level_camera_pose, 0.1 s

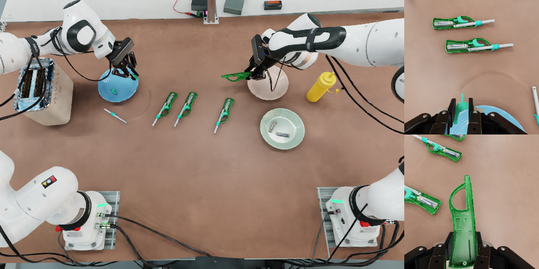R 190 960 619, -52 85 -5, -7 1 100, 37. L -326 940 606, 39 88 -25, -50 -2 -87, 23. Camera 1050, -2 95 32, 100 2 0
R548740405448585495493501600037 L418735402539588475450498413023

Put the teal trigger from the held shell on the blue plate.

R553739406449585489480500598000 L411737404541587471443500418000
